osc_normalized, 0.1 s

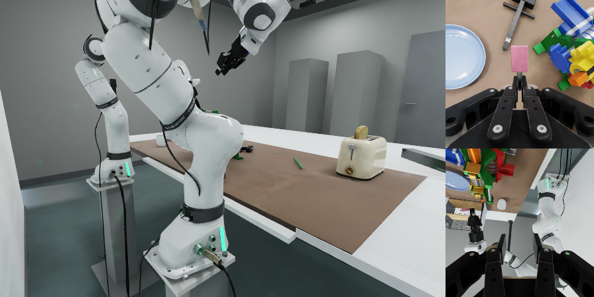R 280 -143 434, -11 78 -61, -98 -19 -6, 40. L 466 289 234, 24 -38 -89, -59 -79 18, 8. Camera -346 -914 327, 62 75 -22, 77 -64 0

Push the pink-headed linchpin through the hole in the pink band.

[-0.014, 0.074, 0.031, 0.054, 0.018, -0.022, 0.09, -0.039, -0.057, 0.036, -0.018, -0.028, -0.046, 1.00]
